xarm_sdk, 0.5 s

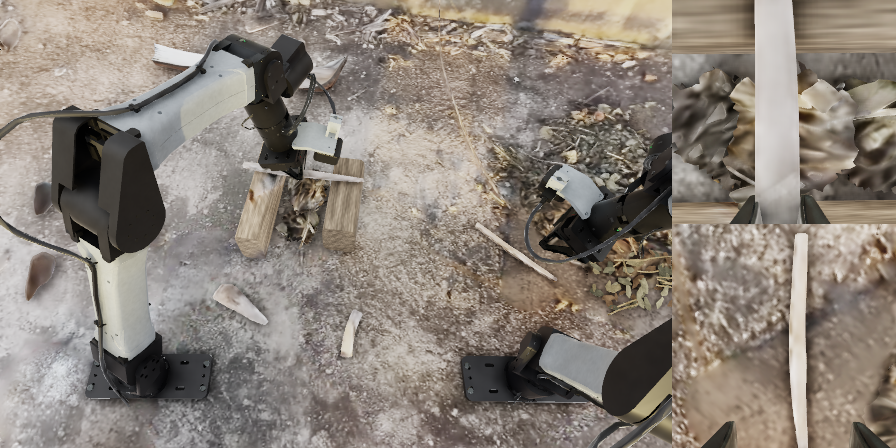R 206 -354 127, 23 27 -93, 74 -68 -1, 44. L 347 71 107, -4 -23 -97, -99 13 1, 15. Camera -80 -6 711, 46 1 -89, 1 -100 -1
right.set_servo_cartesian([206.5, -353.8, 126.8, -179.3, -20.8, 47.1])
right.set_gripper_position(381)
left.set_servo_cartesian([346.8, 71.4, 106.5, 179.5, -13.5, -97.5])
left.set_gripper_position(133)

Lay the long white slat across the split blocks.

right.set_servo_cartesian([206.5, -353.5, 126.9, -179.3, -20.8, 47.1])
right.set_gripper_position(378)
left.set_servo_cartesian([348.1, 70.3, 104.7, 180.0, -13.8, -97.6])
left.set_gripper_position(249)
